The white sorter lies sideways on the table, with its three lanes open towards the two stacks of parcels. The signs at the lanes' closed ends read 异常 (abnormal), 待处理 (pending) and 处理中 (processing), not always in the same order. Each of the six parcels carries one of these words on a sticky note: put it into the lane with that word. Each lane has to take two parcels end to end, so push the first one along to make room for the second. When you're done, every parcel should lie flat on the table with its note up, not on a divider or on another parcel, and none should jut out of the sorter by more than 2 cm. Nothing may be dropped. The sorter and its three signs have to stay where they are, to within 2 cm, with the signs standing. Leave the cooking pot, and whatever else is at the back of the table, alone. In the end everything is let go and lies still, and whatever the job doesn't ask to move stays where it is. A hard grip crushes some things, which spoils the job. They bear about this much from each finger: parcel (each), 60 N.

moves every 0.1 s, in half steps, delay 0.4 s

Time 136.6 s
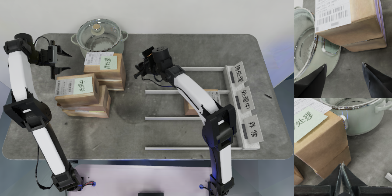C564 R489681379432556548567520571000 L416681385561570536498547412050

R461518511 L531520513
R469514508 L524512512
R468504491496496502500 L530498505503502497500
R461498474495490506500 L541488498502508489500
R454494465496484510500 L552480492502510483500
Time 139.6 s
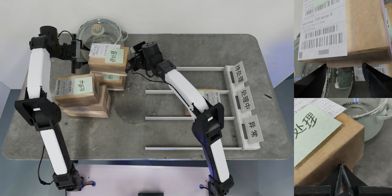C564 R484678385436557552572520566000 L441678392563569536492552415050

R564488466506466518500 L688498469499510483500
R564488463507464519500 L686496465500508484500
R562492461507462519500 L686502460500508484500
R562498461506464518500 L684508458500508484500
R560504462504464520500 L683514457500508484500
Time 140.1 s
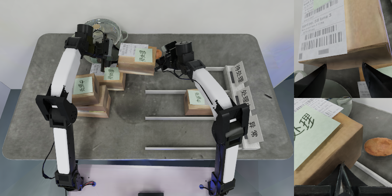C564 R517682388439559553575521563000 L473681393565569532491549413050

R561510463504466520500 L683518460502508483500
R556520466504468522500 L676528462500510484500
R547526470503470524500 L669534464500510484500
R519530472503472524500 L641536469500512484500
R497532473503474524500 L619538473502514483500
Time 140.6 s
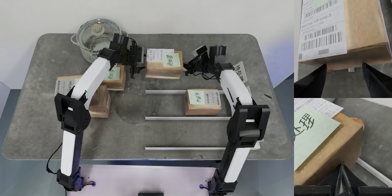C564 R548688387436558550571521567000 L505687390562569536495550413050

R471528478505476525500 L595532476503514484500
R461524477505478525500 L583526477504514483500
R452514479503478524500 L575516475504514483500
R446510480503478524500 L568512474504516483500
R442504479500480524500 L562506474503516484500
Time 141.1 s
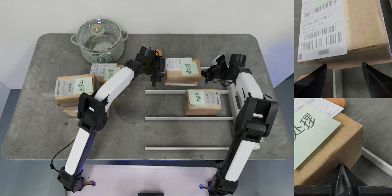C564 R570703385434559547569521570000 L526702388561570537497548412050

R440500477500480524500 L560502473503516484500
R442492479499482523500 L560490470503516484500
R443492477497482521500 L562482469502518483500
R444492476496482520500 L561482466502518483500
R444492476496484520500 L561482466502518483500
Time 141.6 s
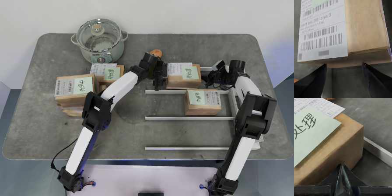C564 R572711385433557547568520571000 L528712388560571538498548412050

R444492476496484520500 L561482466502518483500
R444492476494484519500 L561482466500518484500
R444492476496484517500 L561482466500520484500
R444492476496484517500 L561480466500520484500
R444492476494484519500 L561482466500518484500
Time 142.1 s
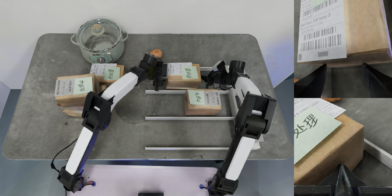C564 R572711386432556548567520572000 L528713388560570539499549413050

R446492477494484519500 L561482466502518483500
R465492483495488512500 L540490479501512490500
R484494488496494507500 L517498493500504497500
R498490490496498505500 L508502497500502500500
R515486492496500502500 L502506501500498500500
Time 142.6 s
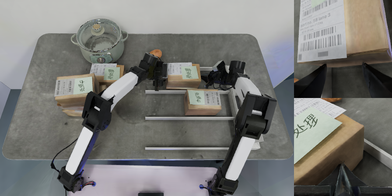C564 R572711386432555548567520572000 L528713388560570538499549413050

R517466493 L502506501
R514448493 L504504501
R508440491 L520500496
R505438491 L536496489
R502456491498498506500 L544498485
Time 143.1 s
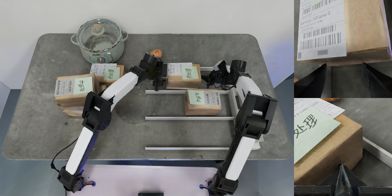C564 R573710385432557547567521571000 L528713388559571538498548412050

R499470492498498506500 L543498484
R498488490496498505500 L524500494
R497494492 L507500504
R497496492 L498502509
R497496495 L498502509
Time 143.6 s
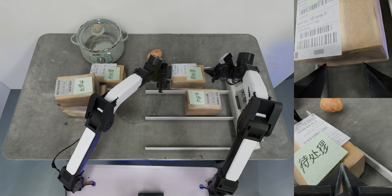C564 R575698386432557547567520572000 L534713385560571538498548413050

R497496495 L498502509
R498494493 L498502509
R497496495 L498500509
R497496497 L498500506
L499500504
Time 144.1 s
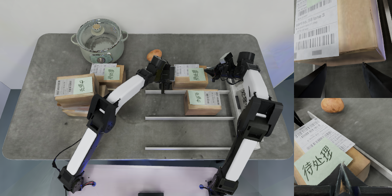C564 R575697385432557546566521572000 L537713384560571537498548412050

hold
hold
hold
hold
R484496494 L483482501
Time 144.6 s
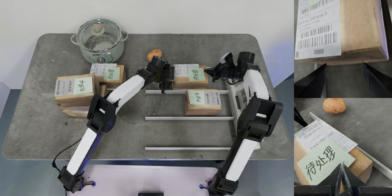C564 R575697385431556546566522572000 L536713385560570539499549413050

R469492489501498498500 L466466502
R449482485504494493500 L445432490502500501500
R432482481504492490500 L436406476503502503500
R420478476504492490500 L422400459505502504500
R416478475505494488500 L408412447502502504500
R412476474506494490500 L399424442500500506500
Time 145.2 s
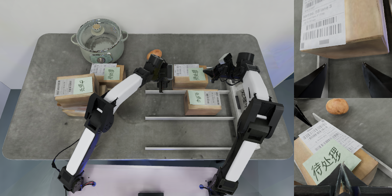C564 R572695383431556545565521573000 L531710385558571539500548412050

R412476474506494490500 L398428441502500504500
R414476474506494490500 L399432436503500505500
R414476474506494490500 L399434436
R413476472506496490500 L397436435503502503500
R413478472506496490500 L396438434505500504500
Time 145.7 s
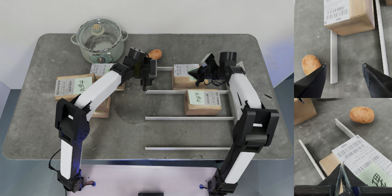C564 R550689375431559541559514580000 L510688375555572542501550413050

R413476472508496491500 L396440431505500504500
R413476472508498491500 L397442429505500504500
R413476472509498492500 L396446428505500504500
R413476472509498492500 L394450427506500502500
R414476474509498492500 L393460426506500502500
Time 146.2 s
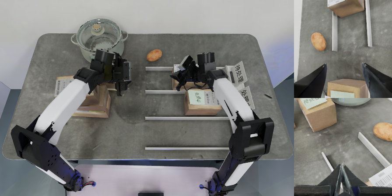C564 R528683367432562539553506585000 L484672362551572547502553415050

R414472474512498492500 L393466426507500504500
R414470474512498492500 L390484426509500505500
R413470472511498494500 L387496426509500505500
R413474472511500494500 L387512432510498506500
R414478471511500494500 L391522437513498506500
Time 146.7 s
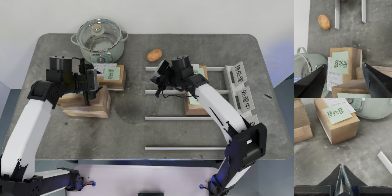C564 R505677358433564538547497588000 L456659347547570554506558419050

R416478472512500495500 L389530448518500507500
R417478473511500496500 L388536458518500507500
R427480477510500495500 L399534476520500507500
R440484480508502497500 L409532490520502507500
R459488489507502498500 L433520498518502507500
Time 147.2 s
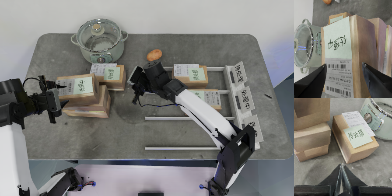C564 R483671349434563540542487590000 L425660332538567563510565425050

R470492495506504500500 L453512499515504505500
R485494503 L483502498509504502500
R493496505 L501496498507504501500
R501498508 L510494498
R501498508 L510496498
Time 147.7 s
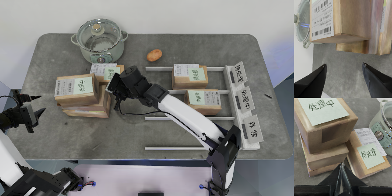C564 R467667342434562542538480590000 L400669329532561572510574433050

R499498507 L510496495
R501498508 L510496495
R500498506 L508498497
R499496504 L504500498
hold
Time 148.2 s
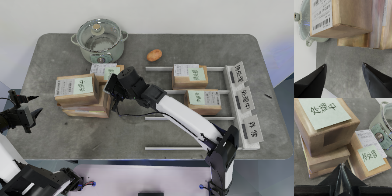C564 R466667342434562542539479590000 L398670329532559574508576435050

hold
hold
hold
R489508504 L508508509
R479518509 L514516520
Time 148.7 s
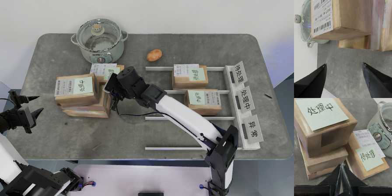C564 R466666343435562544540479589000 L399669329533559574508576436050

R463530513 L522524535
R452534516 L526530544
R449530516 L526528544
R451528513 L524526539
R459518507 L521516531
R466514502 L517510523
R468504485497494500500 L524498512501502496500
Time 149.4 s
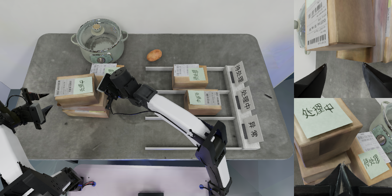C564 R458672346435562544540479589000 L405675335535559573507576435050

R465502470496488505500 L533490505504510490500
R460498458493482508500 L543484500506514484500
R454494449494478510500 L549478498506518481500
R454476449495478512500 L548462499509518481500
R455460451495478512500 L547446501510518482500
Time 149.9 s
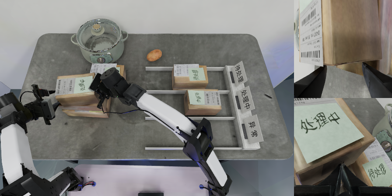C564 R451675349435562545541478589000 L410678340534559573507576435050

R455448451495478512500 L547434501512520484500
R455444448495478512500 L547432501510520482500
R456464446495478512500 L548452499509520481500
R456484446494478510500 L549470498507518482500
R455492448494478510500 L547478498507518482500
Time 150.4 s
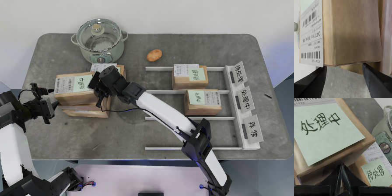C564 R450672349435561545541478589000 L411674340534559573508576436050

R455490448494478510500 L545478500509518484500
R454490449495478512500 L545478500509518484500
R454490449495478512500 L545478500509518484500
R454490449495478512500 L545478500509518484500
R454488449495478512500 L545478500509518484500
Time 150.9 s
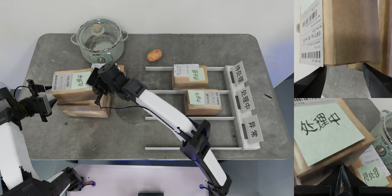C564 R450667349435561545541479589000 L411669340534558574508576436050

R471488448495478512500 L564478500509520484500
R486486449495480512500 L585478500509522484500
R520480449497480513500 L619474500507524482500
R543474450497480516500 L642474498506524484500
R563470451498480517500 L661472497506524484500
R569468451499478520500 L664474497505522485500
R572470451499476520500 L667478496505522485500
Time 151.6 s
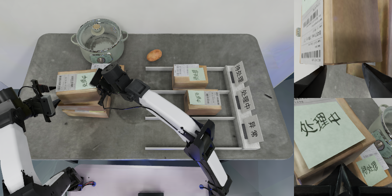C564 R456669349437563546542479588000 L416670340536559573506576435050

R570472450499474520500 L664484497503520484500
R565492453499474520500 L659502497503518484500
R559510456500474521500 L654518499503518484500
R537544463500474521500 L632552506505518485500
R519564469502474523500 L613572510507518485500
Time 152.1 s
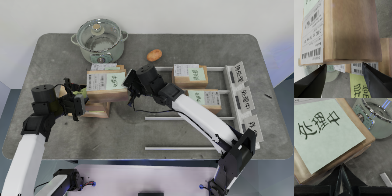C564 R487669348442564550548478585000 L447668340541558570501577436050

R500576476503474521500 L596580517507518485500
R490574484504476522500 L591576523510520485500
R489554482507474522500 L592554516512518484500
R493540478504472522500 L597536504513516482500
R484522476506472521500 L588522499511516481500
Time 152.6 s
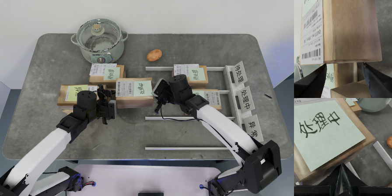C564 R511685347444565551552479583000 L471686341544560567499575434050

R473522474506472521500 L576518497510516482500
R460516470504472520500 L564512497509516484500
R454510471503472521500 L556506493507518482500
R450502470501472520500 L551498494506518484500
R448500468500472518500 L548496491506518484500
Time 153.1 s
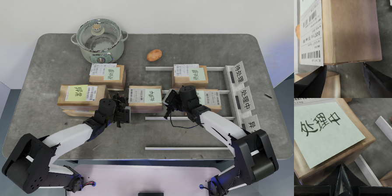C564 R522705349444564553553479582000 L482707344544560567498575434050

R448490468500472518500 L549484489506518484500
R449488464498472517500 L549480487505520485500
R449486461497472516500 L547482485502520486500
R449486461496472517500 L547480485502520486500
R449488461494472516500 L550480485502520486500
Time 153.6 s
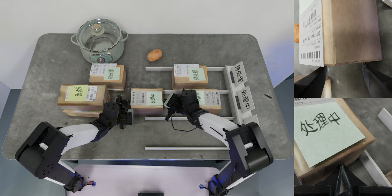C564 R524712350444562554553477581000 L483714345544559568499576435050

R449488461494472516500 L550480485502520486500
R449488461494472516500 L547480485502520486500
R449486461496472517500 L547480485502520486500
R465488470496480510500 L528490490501512493500
R480490480498488506500 L507498495500504500500
R494486482496490505500 L501500498499500502500
R510484488497494503500 L493502502500496503500
R512464492 L497500503
R511450494 L499498504
R507444492 L516496506503502497500
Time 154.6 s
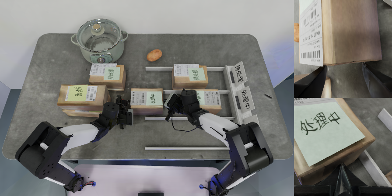C564 R524711349443562554553478582000 L483714345543559568499576435050

R508448491 L535494509504506493500
R505464491 L555490513503512487500
R501480490 L563488515503514484500
R498494490 L566488515503514484500
R498498493 L568488514503514484500
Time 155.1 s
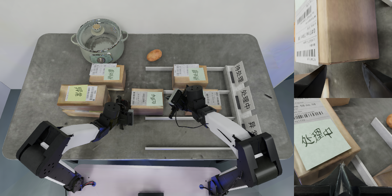C564 R526701349441561553552478583000 L483715345543561567498575434050

R500498494 L560488513503512484500
R500498494 L552490510503510484500
R500498494 L530490508504506490500
R498498496 L516490506502502494500
R498500496 L508490507
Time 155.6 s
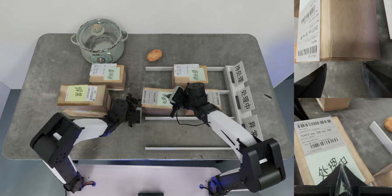C564 R526697348441562552551479583000 L497715347555556561497575434050

L505494504
L505496504
L505494504
L503494503
L503496503
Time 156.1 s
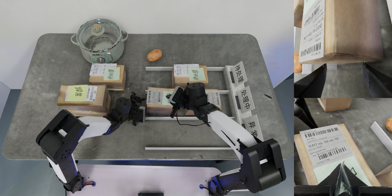C564 R526696348441562551551479584000 L502715348560554559497576435050

hold
hold
hold
hold
R490498499 L484482500
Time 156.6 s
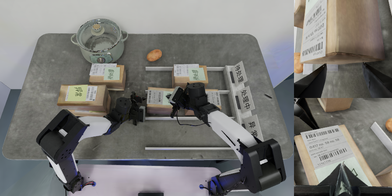C564 R526696348440562551550479584000 L502714348560553560498576435050

R480496499497498500500 L467462501500498500500
R470492501494500498500 L449438498495496503500
R462490499494500498500 L437428490487496509500
R453488496491500498500 L421426482480496511500
R447490497491500498500 L407432475477496512500
R440486496490500496500 L392440472475496513500
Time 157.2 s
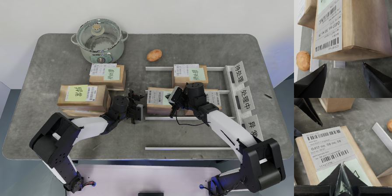C564 R524696348440563550550480584000 L499708349561551561500576435050

R437488493490500496500 L383442473475496513500
R434486493490500496500 L373452475478498510500
R436488495489500498500 L369464477479502509500
R436488495489500498500 L367476480481504507500
R437488493488500495500 L365484481483504507500
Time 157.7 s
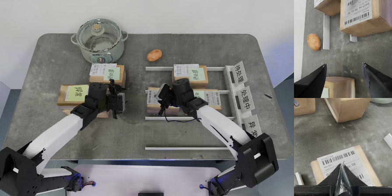C564 R511693346440566544547484587000 L478686347555561557501568426050

R436488492488500495500 L364494483486506504500
R436488492490500496500 L365500481487506502500
R438490492490500496500 L368506481489506501500
R438490492490500496500 L370508482489506501500
R446492493493502496500 L370516482490506499500
